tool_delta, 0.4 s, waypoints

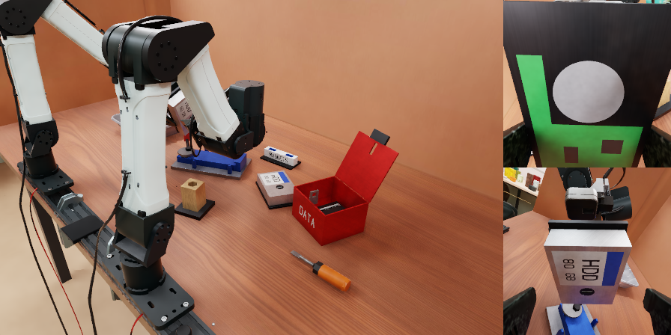R -122 315 819, -68 2 73, 66 -41 62, 91. L -170 341 882, 75 24 -62, -66 41 -63, 78. Camera 521, 0 50 87, 100 0 0

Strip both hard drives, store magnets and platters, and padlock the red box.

R500496531500504500499 L500499500500500500459
